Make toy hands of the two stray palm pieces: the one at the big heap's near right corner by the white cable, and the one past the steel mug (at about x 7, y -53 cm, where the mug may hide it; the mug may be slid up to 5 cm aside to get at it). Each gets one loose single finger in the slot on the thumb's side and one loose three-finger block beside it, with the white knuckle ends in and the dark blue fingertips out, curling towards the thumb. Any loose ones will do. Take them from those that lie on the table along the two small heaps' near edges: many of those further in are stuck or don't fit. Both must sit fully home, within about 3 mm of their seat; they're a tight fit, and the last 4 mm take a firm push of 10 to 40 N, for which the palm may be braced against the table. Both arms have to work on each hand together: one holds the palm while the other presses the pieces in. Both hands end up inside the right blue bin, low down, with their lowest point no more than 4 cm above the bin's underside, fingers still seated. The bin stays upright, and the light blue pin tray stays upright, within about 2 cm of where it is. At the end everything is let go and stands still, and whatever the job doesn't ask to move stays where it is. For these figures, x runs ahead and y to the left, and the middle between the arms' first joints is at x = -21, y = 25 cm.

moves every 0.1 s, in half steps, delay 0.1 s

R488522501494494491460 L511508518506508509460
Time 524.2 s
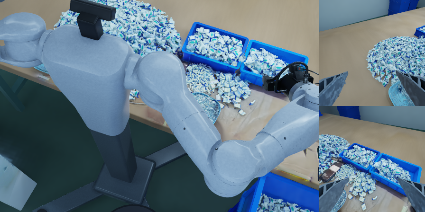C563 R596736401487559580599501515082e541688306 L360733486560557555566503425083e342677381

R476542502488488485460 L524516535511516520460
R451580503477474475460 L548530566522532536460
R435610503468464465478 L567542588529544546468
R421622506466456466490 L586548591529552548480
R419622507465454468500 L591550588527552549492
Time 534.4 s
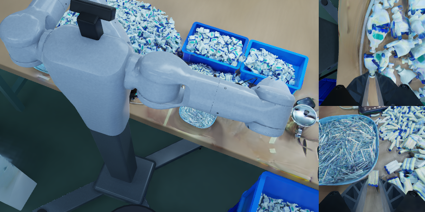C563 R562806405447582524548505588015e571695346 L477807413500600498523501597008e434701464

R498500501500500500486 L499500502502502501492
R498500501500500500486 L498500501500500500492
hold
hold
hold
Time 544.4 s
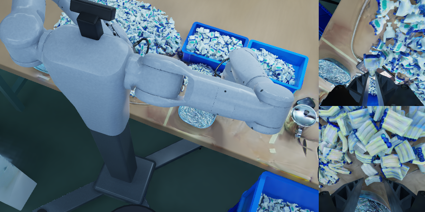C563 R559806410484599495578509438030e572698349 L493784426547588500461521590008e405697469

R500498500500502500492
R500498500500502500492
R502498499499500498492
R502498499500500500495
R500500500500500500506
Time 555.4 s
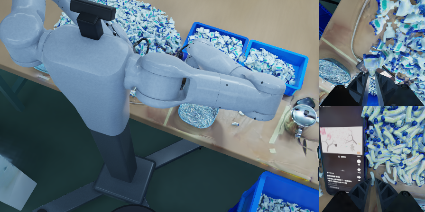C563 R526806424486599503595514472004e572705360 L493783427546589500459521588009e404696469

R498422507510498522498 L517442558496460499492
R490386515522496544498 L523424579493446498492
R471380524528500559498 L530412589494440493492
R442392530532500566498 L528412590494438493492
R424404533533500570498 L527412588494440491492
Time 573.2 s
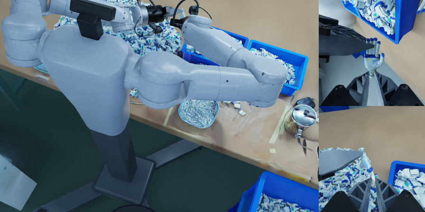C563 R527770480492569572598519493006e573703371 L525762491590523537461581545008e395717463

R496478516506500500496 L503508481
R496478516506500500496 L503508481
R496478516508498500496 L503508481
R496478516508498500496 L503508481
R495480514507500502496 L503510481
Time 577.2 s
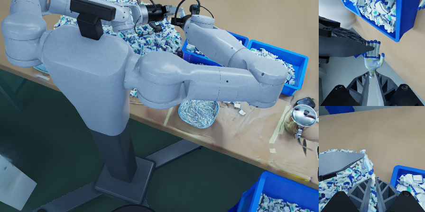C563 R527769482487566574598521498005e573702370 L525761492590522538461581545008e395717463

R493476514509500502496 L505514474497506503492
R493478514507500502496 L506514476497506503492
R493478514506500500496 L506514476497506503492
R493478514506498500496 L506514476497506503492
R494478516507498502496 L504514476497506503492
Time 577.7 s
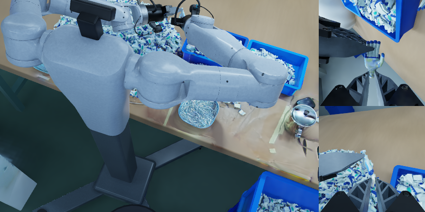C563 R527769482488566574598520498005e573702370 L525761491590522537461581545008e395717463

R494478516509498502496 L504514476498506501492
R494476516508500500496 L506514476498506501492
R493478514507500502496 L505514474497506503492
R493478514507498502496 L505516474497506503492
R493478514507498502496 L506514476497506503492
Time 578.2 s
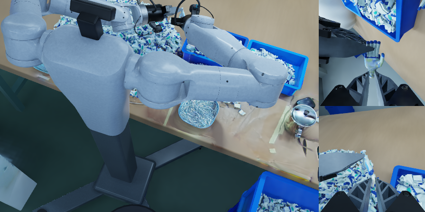C563 R527769482487566574598521498005e573702370 L525761491590522537462581545008e395717463

R493478514506498500496 L506514476497506503492
R493478514506500500496 L505514474497506503492
R496490499504502501496 L504514476497506503492
R498500486501504504496 L504514476497506503492
R499508480499504504496 L505514478
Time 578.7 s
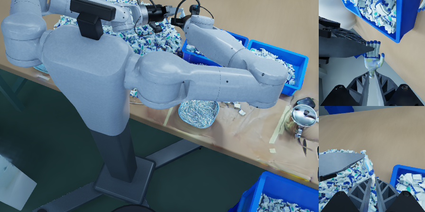C563 R527769481488566574598521497005e573702369 L525761490591523536462581545008e395717463

R501510481497504503496 L502510485
R499504490 L500504494498500501514
L500500500500498500511
L499498504502498499508
L498494509
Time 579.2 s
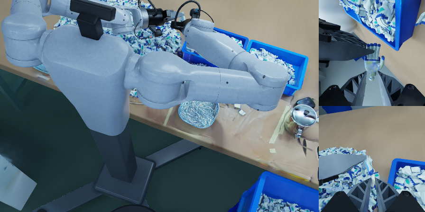C563 R527770478488568573597522495005e573702367 L526763487591524534462581545018e395717463

L498496509
L498496507
R504504484 L488494501
R508510467 L478492495
R549514444490510503496 L466490490
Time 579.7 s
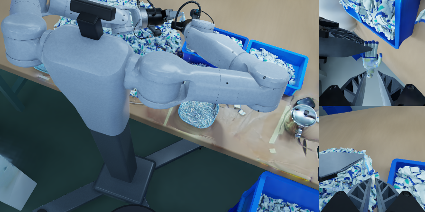C563 R527770476488567574597522495005e573700364 L524762487591524535462581545018e393717462

R589512429479520506496 L459488486
R621504433474528503496 L464490489
R628494444474530503496 L475492492
R633492446476532502496 L487496497
R635490448478534502496 L496498499
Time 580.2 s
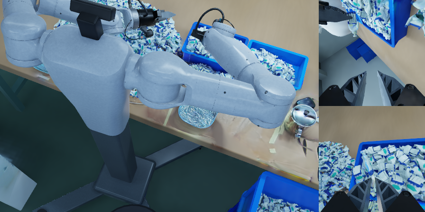C563 R553772459499582558592523469005e572695351 L517761485591524535462581545018e386715461

R633492446475536500496
R631492447477536498496
R629492447479534497496
R628492445479534497496
R629492447479536497496
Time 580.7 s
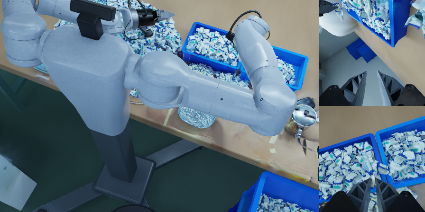C563 R586771444514592536577512438005e571692346 L516761484591524535462581545018e386715461

R627492448480536495496
R623494449480536495496
R621494449482536494496
R620502452483534492496
R618510452481534491496
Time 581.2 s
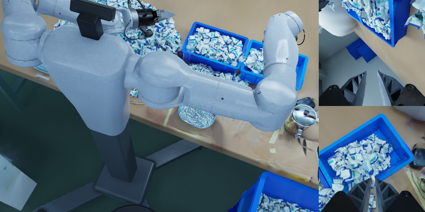C563 R618770430527595512553496415005e572693350 L516760484591524535462581545018e386714461

R575528470486524493496
R535540491493512498496
R510530497
R503512497
hold
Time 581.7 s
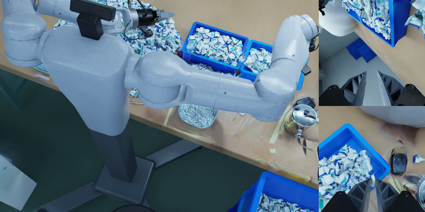C563 R629775425531595502542488410005e573696357 L516760484591524535462581545018e386714461

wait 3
R501520502
R502536501
R504552499
R506558498
R505556497
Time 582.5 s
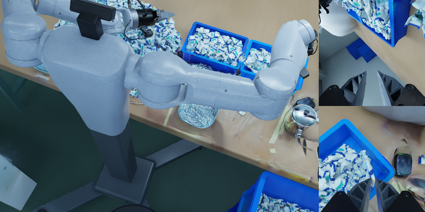C563 R630784426531595503542489410005e573697359 L516760484591524535462581545018e386714461

R503550497
R502538499
R502528499
R502518499
R501512498
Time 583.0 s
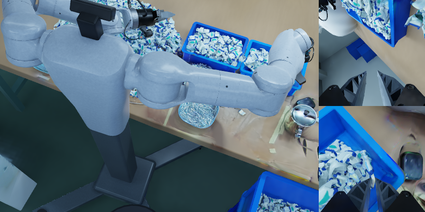C563 R631793426531595502542488410005e573700363 L516760484591524535462581545018e386714461

R500506500
hold
hold
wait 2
R500500500500500500514
R500500500500500500510
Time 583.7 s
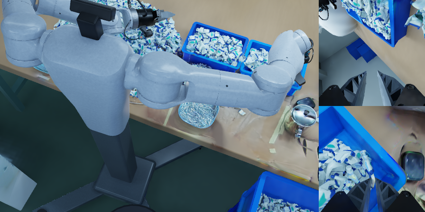C563 R631794426531595502542488410008e573700363 L516760484591524535462581545018e386714461

R500500500500500500506
hold
hold
hold
R500496500
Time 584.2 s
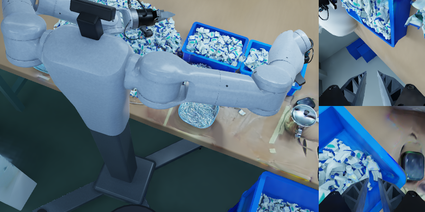C563 R631794426531595502542488410015e573700362 L516760484591524535462581545018e386714461

R498492501
R496476499
R496460499
R493428489501496502521
R488404478499490502521
R487440429494474510511
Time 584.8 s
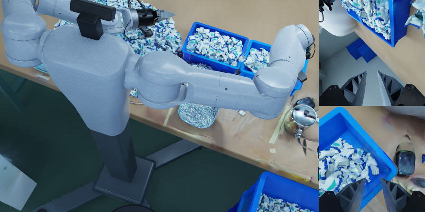C563 R629781423530595501546487412034e573696356 L516760484591524535462581545018e386714461

R483488387490460515500
R485508351486458516500
R485506349486456518500
R488482352489456520500
R484464339485446523500e468396457
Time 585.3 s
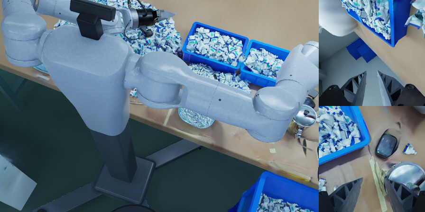C563 R625780399517598505576491435035e569687340 L516760484591524535462581545018e386714461

R498468327482440525500e476406479
R514472327482434525500e488426501
R519496352483444523500e500462516
R517518378483456521500e510496524
R511518425487480512500
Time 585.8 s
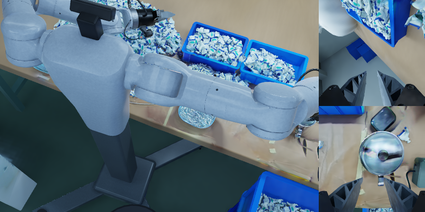C563 R628778371501600501595499470035e567678337 L516760484591524535462581545018e386714461

R503510479
hold
hold
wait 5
R501510502
R501520502500502500500
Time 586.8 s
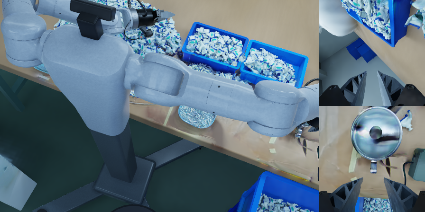C563 R629780369500600499596500471035e568679339 L516760484591524535462581545018e386714461

R501542502500506500500
R499558502500508500500
R497566503500506500500
R496566501501506502500
R498550499
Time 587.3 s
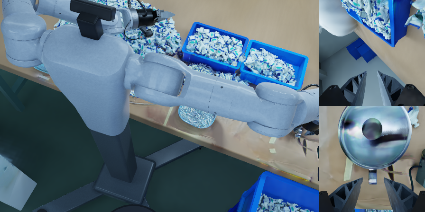C563 R629793370500600501594500466035e569685342 L516760484591524535462581545018e386714461

R498538499498504501500
R500520500
R498508499
R499502496498500501466
R499502496498500501466
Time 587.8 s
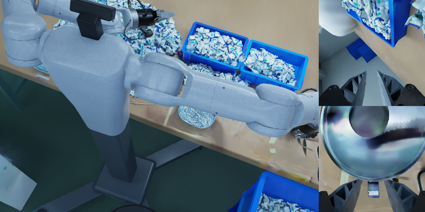C563 R629797370499600500593500464021e570689343 L516760484591524535462581545018e386714461

R499502498500500500480
R499502498500500500491
R499502498500500500491
R499502498500500500491
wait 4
R496500493
R494500487
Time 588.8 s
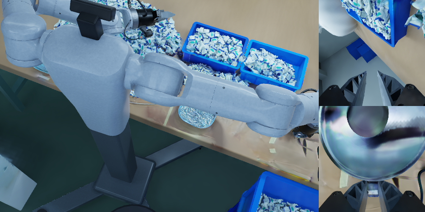C563 R629797369500600501593501464011e570688343 L516760484591524535462581545018e386714461

R487498474
R483498465
R483496461
R486494462
R491494473
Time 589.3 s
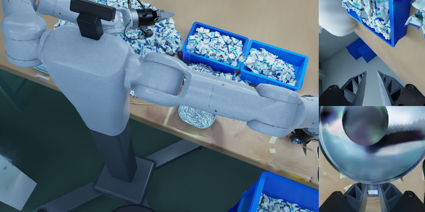C563 R624798362499600500593501464011e569684341 L516760484591524535462581545018e386714461

R495494481
R498496492
R501496498
R502496501
R502496501
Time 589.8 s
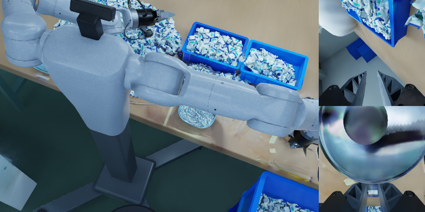C563 R624797360499600500593501464011e569682340 L516760484591524535462581545018e386714461

R502496501
R502496501
R502496501
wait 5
R500500500500500500524
R500500500500500500524
R500500500500500500517
hold
hold
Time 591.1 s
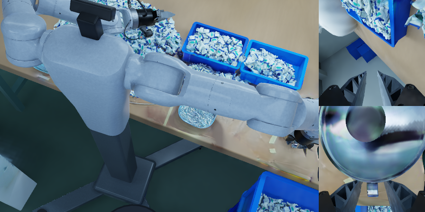C563 R624797360499600500593501464033e568681340 L516760484591524535462581545018e386714461

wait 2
R498484501
R500468500
R502432501499498498483
R502408501499498496483
R519390516498492486490
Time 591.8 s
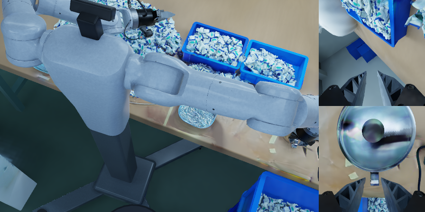C563 R623786360500600499594500465018e567676338 L516760484591524535462581545018e386714461

R532388527496486476500
R558432561495482474500
R576478585495482474500
R574524600496482476500
R570544600494484479500
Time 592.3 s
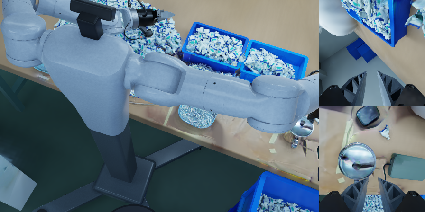C563 R640771375524597495595476480016e566676340 L516760484591524535462581545018e386714461

R561564598493484481500
R555578597495484483500
R536598575497490490500
R527608555501494496500
R515586533
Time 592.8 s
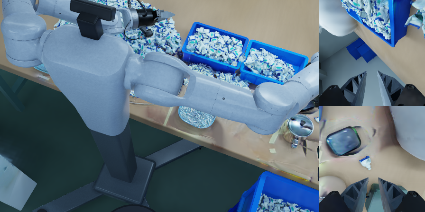C563 R656788392541591492591459494016e571701351 L516760484591524535462581545018e386714461

R503562520
R502528508
R497512505
R499504502
hold
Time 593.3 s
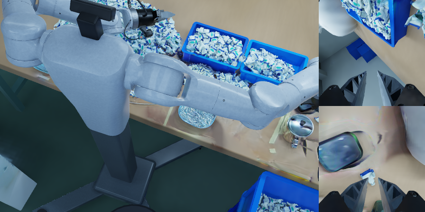C563 R657795394540591493591460494016e571711357 L516760484591524535462581545018e386714461

R499502502
R499502502
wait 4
R504514499
R508526500
R506528500
R505522503
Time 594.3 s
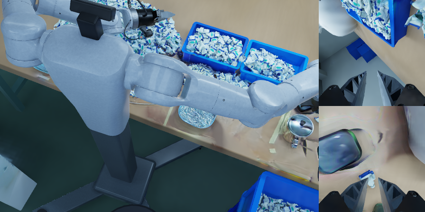C563 R658799393540591493591460494016e570713360 L516760484591524535462581545018e386714461

R504514501
R503510503
R502508501
R502508501
R502504501
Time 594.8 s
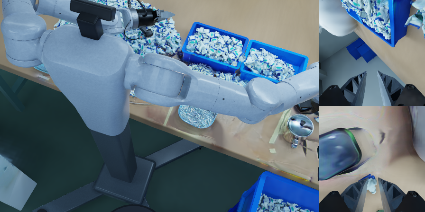C563 R659802393540592493591460494016e570715363 L516760484591524535462581545018e386714461

hold
hold
hold
hold
R500500500500502500485
R500500500502502499485
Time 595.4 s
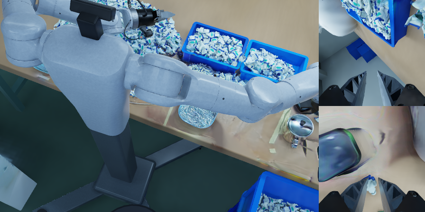C563 R660802394540592493591460494008e570716364 L516760484591524535462581545018e386714461

R500500500500500500494
R498500499500500500494
R500500500500500500494
hold
hold
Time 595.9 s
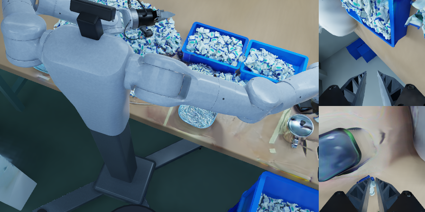C563 R660802393540592493591460493007e570716364 L516760484591524535462581545018e386714461

hold
hold
R498482501 L494500491506510507519
R498466501 L490500484514520513519
R499422496498480507495 L477494475528536521511
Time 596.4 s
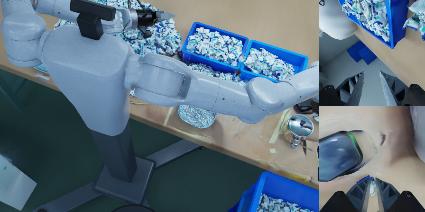C563 R659800394539592493592460494007e570712361 L515761482592527529461577551036e384711461

R497390497496460516495 L470494464539550529500
R467388500494442516495 L465492468543554528500
R429408514497432519495 L466490466542558524500
R396448513497426519495 L464492466542560518500
R388474515500428516495 L465492470541560514500
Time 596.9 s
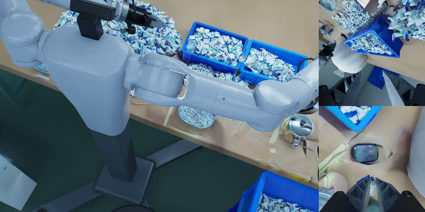C563 R643779400521597510587477544007e571695349 L507760470590543492487543589037e381698462

R379488511500426515495 L465496468538562511500
R378488518505424511495 L467492467539566506500
R379488520511426510495 L467496467535566501500
R378488522513426509495 L470494464532568496500
R378490522516426506495 L469498463529570492500
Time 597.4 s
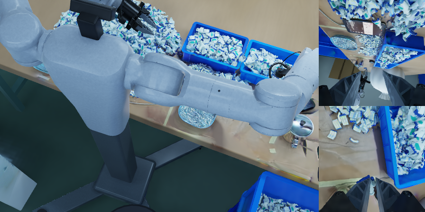C563 R610777407497597525540478589007e568679340 L498759459572554457544512589037e385690464

R377490526522428505495 L473498462526570489500
R377488526526430504495e483482474 L481506459523568486500
R375488529530430503495e487494474 L489512457520568482500
R375486535535432501495 L505520464510540489500
R374486533537432499495 L520524472501512498500
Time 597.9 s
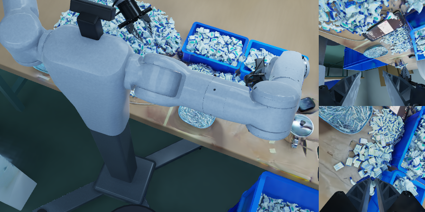C563 R578775416474588539478455587007e565674335 L493761448548557433585489552037e395688467

R372488532538434496495 L512516482
R370488534542438495495 L502506493
R370488534546440494495
R370488534550442493495
R368488535552444493495
